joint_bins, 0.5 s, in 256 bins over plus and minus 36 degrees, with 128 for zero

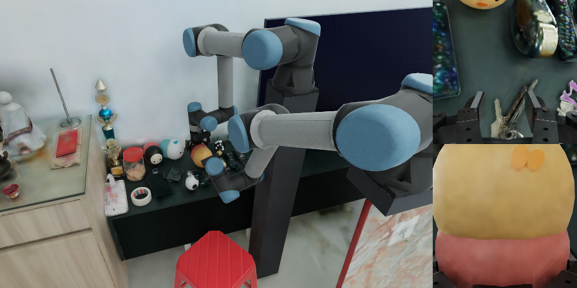R joints -252 11 83 -181 -91 185, 276 -669 200, -3 3 -100, 97 23 -3, 85. L joints -254 28 42 -192 -113 3, 234 -424 208, -24 -58 -78, -95 -2 31, 38. Camera 562 623 1212, -24 -77 -59, -96 29 0

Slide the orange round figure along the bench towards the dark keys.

129 126 135 135 130 126 254 128 128 128 128 128 128 113
